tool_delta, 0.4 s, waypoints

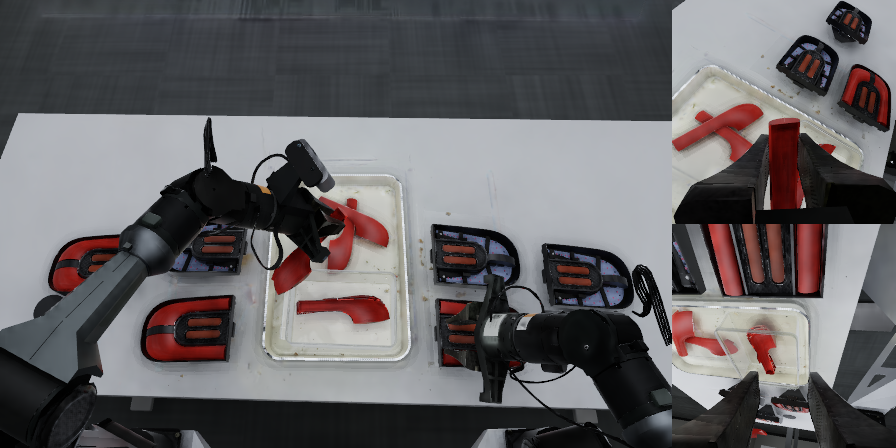R 162 690 151, -47 86 19, -11 16 -98, 35. L -17 640 313, 66 72 20, 45 -17 -88, 20. Camera 856, -1 90 43, 100 2 0

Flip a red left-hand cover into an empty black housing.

R411469461520450490501 L528564463488527551480
